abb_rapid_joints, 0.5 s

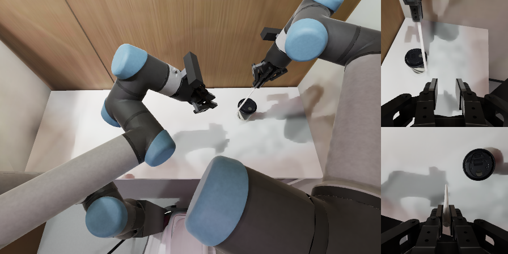R joints -206 -99 99 -81 -79 -37, 428 -257 331, -5 24 -97, 16 -96 -25, 9. L joints -231 -109 123 -144 -110 21, 332 -82 365, 12 -70 -71, -99 -17 0, 24. Camera -14 -31 869, 45 2 -89, 0 -100 -2
T_ROB_R: MoveAbsJ [-206.4,-99.1,98.9,-80.9,-78.5,-37.1], vmax, fine, tool0;
T_ROB_R: g_MoveTo 8.7;
T_ROB_L: MoveAbsJ [-230.8,-109.5,122.9,-144.4,-110.2,21.4], vmax, fine, tool0;
T_ROB_L: g_MoveTo 23.6;

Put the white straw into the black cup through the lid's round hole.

T_ROB_R: MoveAbsJ [-204.2,-97.9,98.4,-86.0,-83.3,-34.4], vmax, fine, tool0;
T_ROB_R: g_MoveTo 8.8;
T_ROB_L: MoveAbsJ [-230.8,-109.7,122.8,-144.3,-110.2,21.4], vmax, fine, tool0;
